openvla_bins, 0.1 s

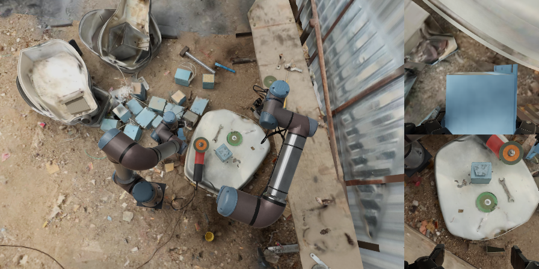R 314 -90 1277, 0 31 95, -61 -75 24, 88. L -190 -7 1720, 0 31 95, 15 94 -30, 79. Camera 1615, 0 -30 -95

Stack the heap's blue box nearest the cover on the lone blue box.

128 128 128 128 128 128 254 131 124 111 128 128 128 112
